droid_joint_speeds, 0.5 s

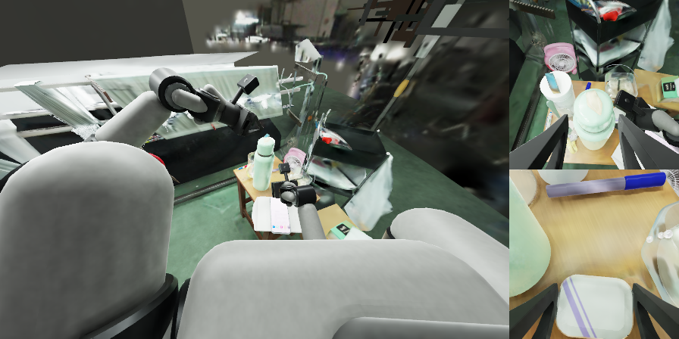R joints 27 3 -21 -138 -13 69 2, 478 -78 19, 69 10 -71, 15 -99 1, 64. L joints -29 54 -8 -142 71 62 -9, 487 45 329, 45 -70 -56, -84 -54 0, 44. Torso joints 300. Base. Camera 63 57 556, 70 -2 -71, -1 -100 2

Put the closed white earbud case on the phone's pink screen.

[-0.01, 0.00, -0.01, -0.02, 0.00, 0.02, 0.00, 0.35, 0.00, 0.00, 0.00, 0.00, 0.00, 0.00, 0.00, 0.50, 0.000, 0.000, 0.000, 0.000]
